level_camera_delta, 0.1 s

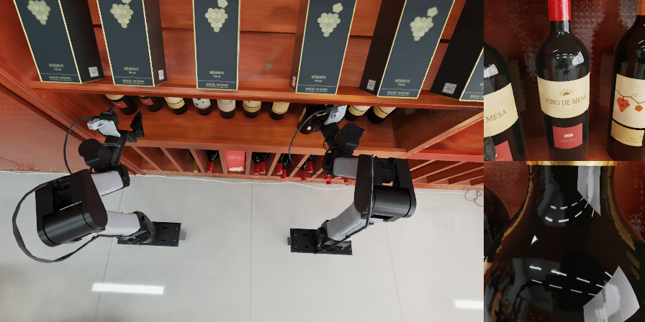R 273 678 453, -29 2 96, 96 0 29, 71. L -382 663 401, 13 0 99, 99 0 -13, 90. Camera 837, 1 94 33, 100 -1 0

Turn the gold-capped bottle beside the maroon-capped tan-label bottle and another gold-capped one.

R486492475502477501479
